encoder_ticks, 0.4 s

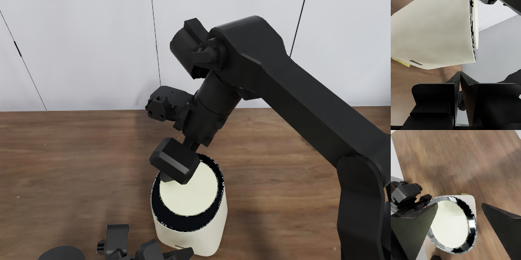R joints 25 103 113 -84 -20 -30, 312 -40 216, 8 42 -90, 85 -50 -16, 86. L joints -48 51 29 11 20 -66, 177 -36 144, 36 -91 -18, -26 -29 92, 0. Camera -14 -19 599, 71 -12 -69, -16 -99 0
2329,3224,3330,1090,1815,1705,86,1504,2631,2377,2176,2276,1298,0

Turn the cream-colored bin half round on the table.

2326,3228,3329,1081,1804,1696,86,1505,2641,2385,2177,2269,1311,0
